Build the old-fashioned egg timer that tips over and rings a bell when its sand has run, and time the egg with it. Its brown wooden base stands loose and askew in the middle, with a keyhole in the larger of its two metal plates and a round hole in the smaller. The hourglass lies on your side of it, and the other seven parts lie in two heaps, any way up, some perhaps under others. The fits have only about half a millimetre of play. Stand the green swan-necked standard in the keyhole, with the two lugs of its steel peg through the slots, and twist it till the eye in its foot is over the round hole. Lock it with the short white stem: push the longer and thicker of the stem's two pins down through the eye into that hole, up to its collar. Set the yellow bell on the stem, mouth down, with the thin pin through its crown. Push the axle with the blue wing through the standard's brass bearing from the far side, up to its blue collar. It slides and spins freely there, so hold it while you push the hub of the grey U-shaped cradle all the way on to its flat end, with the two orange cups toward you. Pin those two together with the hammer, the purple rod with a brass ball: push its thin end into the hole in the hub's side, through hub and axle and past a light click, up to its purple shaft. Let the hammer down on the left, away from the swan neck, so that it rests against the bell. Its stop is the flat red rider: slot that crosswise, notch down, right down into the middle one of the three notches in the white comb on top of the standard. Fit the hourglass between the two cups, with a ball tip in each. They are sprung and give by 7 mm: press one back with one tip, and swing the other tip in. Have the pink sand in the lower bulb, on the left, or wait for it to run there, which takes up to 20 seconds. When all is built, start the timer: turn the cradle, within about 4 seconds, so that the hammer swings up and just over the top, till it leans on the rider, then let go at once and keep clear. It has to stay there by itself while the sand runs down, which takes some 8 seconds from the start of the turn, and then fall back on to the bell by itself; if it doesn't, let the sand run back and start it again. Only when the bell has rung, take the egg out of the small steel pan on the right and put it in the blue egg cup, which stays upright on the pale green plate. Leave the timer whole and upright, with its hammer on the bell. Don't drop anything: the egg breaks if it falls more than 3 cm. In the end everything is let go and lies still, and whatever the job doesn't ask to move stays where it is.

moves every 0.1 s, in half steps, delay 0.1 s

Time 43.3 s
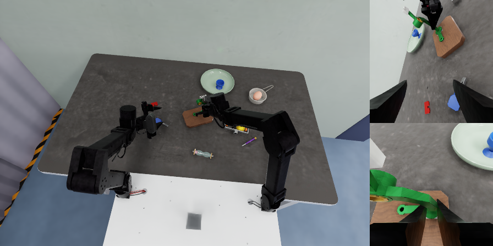C559 R532720405469569565593511534015 L479704384566543562508578438069

R500498500502500499514
R500498500502500499514
R501496502502500499511
R499482512507502501500
R500480513507502501500
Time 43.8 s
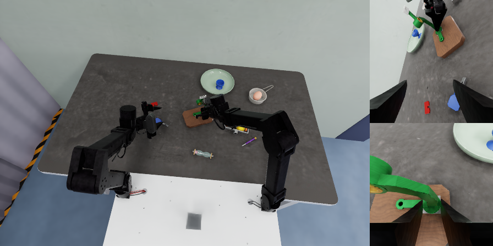C559 R532723403469572562593511534027 L479704384566543562508578438069

R499480512507502501500
R500486509505502502500
R508478490
R517468470498504501500
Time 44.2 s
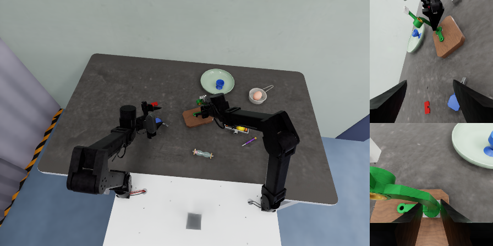C559 R532720404468570564593511534027 L479704384566543562508578438069

R528470465495512503500
R534486464488518503500
R541504470484528503516
R546510475480534505516
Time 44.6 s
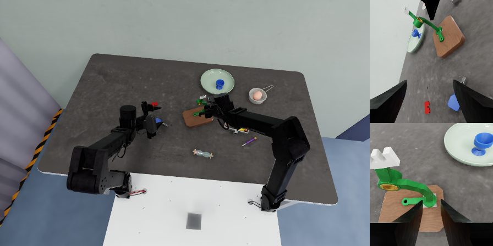C559 R537714399472570565595513527031 L479704384566543562508578438069

R547514478480540505509
R549516477479542507500
R547514478479542507500
R546512481479542507500
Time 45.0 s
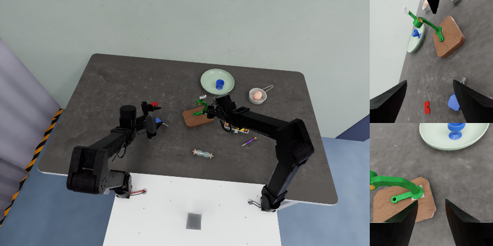C559 R544715396484577562598518502043 L479704384566543562508578438069

R543510483481542507500
R543508483481544507500
R541508483481544507500
R541508483480544505500
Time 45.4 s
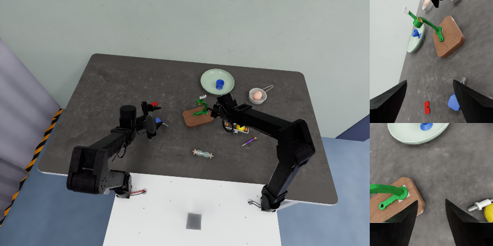C559 R551716393495583556594522475043 L479704384566543562508578438069

R538512482480542505500
R537514481480542505500
R535512481480544505500
R534510482480544505500
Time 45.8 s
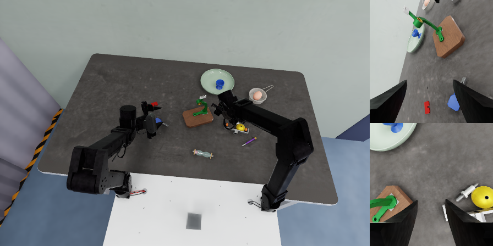C559 R557716391505588547584522450043 L479704384566543562508578438069

R534510482478544504500
R531510481478542504500
R528512480478542504500
R524510480480540505500
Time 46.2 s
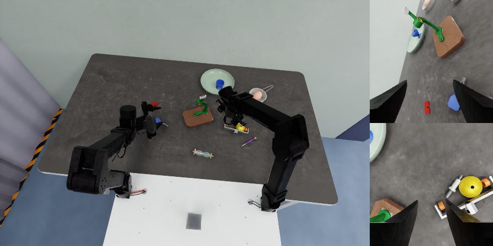C559 R561717390512593534567518428043 L479704384566543562508578438069

R518508483486528502500
R517508484484528503500
R517508484480534505500
R518510481478540506500
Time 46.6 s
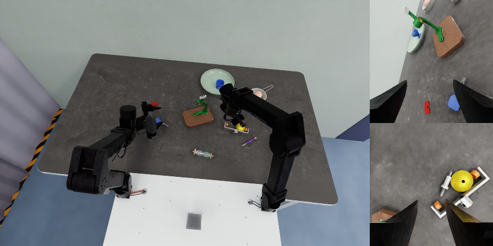C559 R563717389514596524551514415043 L479704384566543562508578438069

R517508479476542505500
R513508481476542505500
R515508480476544505500
R510506480483528501500
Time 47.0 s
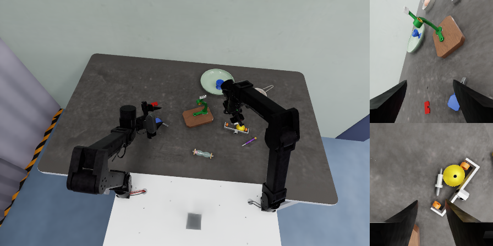C559 R565718389513599510528506404043 L479704384566543562508578438069

R509504481488514499500
R504504485492504497500
R506504489495502498500
R506506489494502496500
